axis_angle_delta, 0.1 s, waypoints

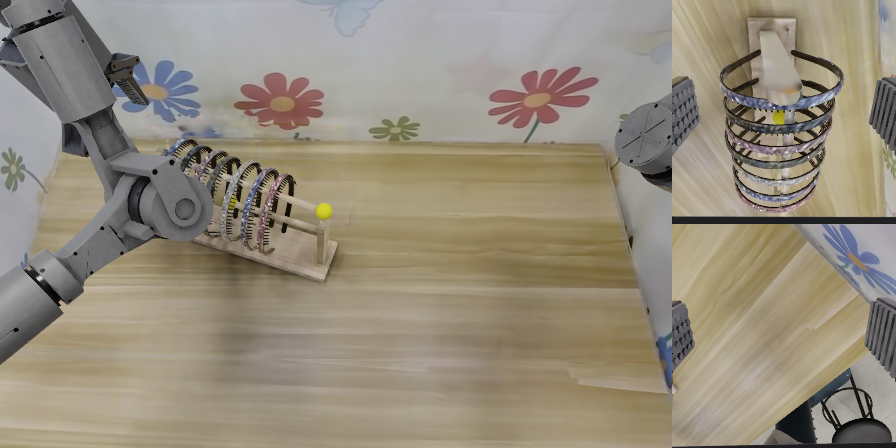R 436 -400 387, 1 -1 -100, -69 -72 0, 81. L 494 313 263, 10 -17 -98, 96 -24 14, 81. Camera 29 -3 878, 48 4 -87, 7 -100 0

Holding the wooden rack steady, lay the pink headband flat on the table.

right position: 0.0 0.0 0.0; rotation: 0.98 0.21 0.05 0.1
left position: -0.1 -0.1 -0.1; rotation: 0.40 0.72 -0.56 0.4
